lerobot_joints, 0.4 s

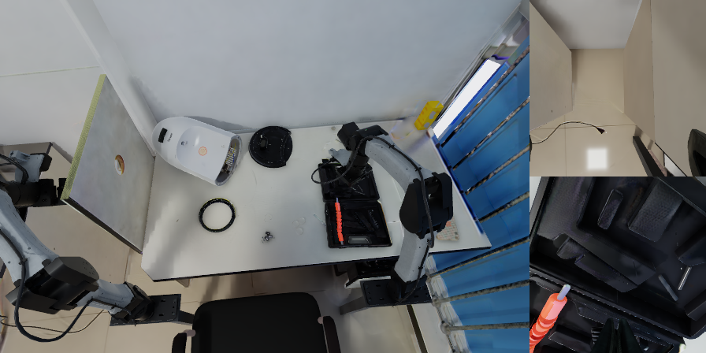R joints 16 114 97 -76 0 -14, 351 -300 100, -6 -2 -100, 49 -87 -1, 4. L joints 42 90 110 -89 19 37, 273 568 300, 47 -1 -88, 0 -100 1, 98. Camera -102 15 956, 51 -2 -86, -6 -100 -1
{"right_j1.pos": 15.7, "right_j2.pos": 113.9, "right_j3.pos": 97.0, "right_j4.pos": -76.5, "right_j5.pos": 0.0, "right_j6.pos": -13.5, "right_grip.pos": 4, "left_j1.pos": 41.5, "left_j2.pos": 90.1, "left_j3.pos": 110.0, "left_j4.pos": -88.6, "left_j5.pos": 18.6, "left_j6.pos": 37.5, "left_grip.pos": 100}

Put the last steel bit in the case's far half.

{"right_j1.pos": 3.3, "right_j2.pos": 116.5, "right_j3.pos": 93.9, "right_j4.pos": -68.5, "right_j5.pos": 0.2, "right_j6.pos": -18.8, "right_grip.pos": 1, "left_j1.pos": 41.5, "left_j2.pos": 90.1, "left_j3.pos": 110.0, "left_j4.pos": -88.6, "left_j5.pos": 18.6, "left_j6.pos": 37.5, "left_grip.pos": 100}
